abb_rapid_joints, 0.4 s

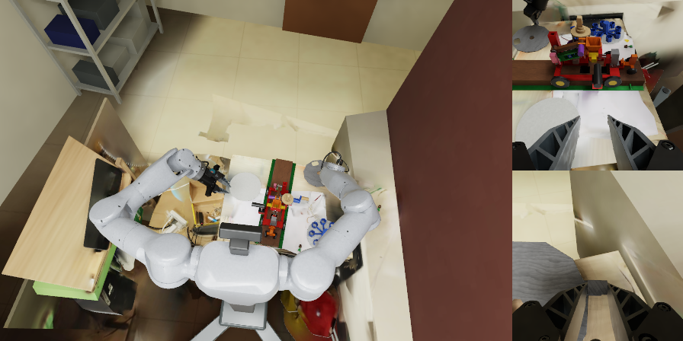R joints -6 -51 -44 -59 138 10 -30, 583 -402 45, 49 -30 -82, -36 -92 13, 17. L joints 33 -27 -20 -98 -35 14 -64, 369 109 191, -6 -71 -70, -100 9 0, 28. Camera -155 -47 1355, 48 3 -88, 10 -99 2
T_ROB_R: MoveAbsJ [-5.7,-50.8,-43.6,-59.3,138.4,9.9,-29.8], vmax, fine, tool0;
T_ROB_R: g_MoveTo 16.9;
T_ROB_L: MoveAbsJ [33.0,-27.4,-20.2,-98.4,-34.6,14.2,-63.5], vmax, fine, tool0;
T_ROB_L: g_MoveTo 27.9;

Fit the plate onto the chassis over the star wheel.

T_ROB_R: MoveAbsJ [-0.8,-47.7,-43.9,-64.9,137.5,11.3,-32.0], vmax, fine, tool0;
T_ROB_R: g_MoveTo 0.0;
T_ROB_L: g_MoveTo 28.3;
